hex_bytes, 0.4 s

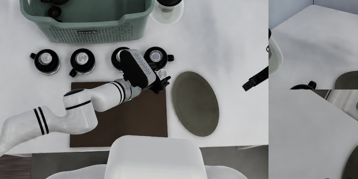R 327 899 240, -25 96 -15, -81 -29 -50, 28. L 80 914 275, 61 67 43, 56 3 -83, 29. Camera 1014, 0 97 24, 100 0 0

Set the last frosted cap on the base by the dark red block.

8008008008008008008547F861A75A8D18D1728999
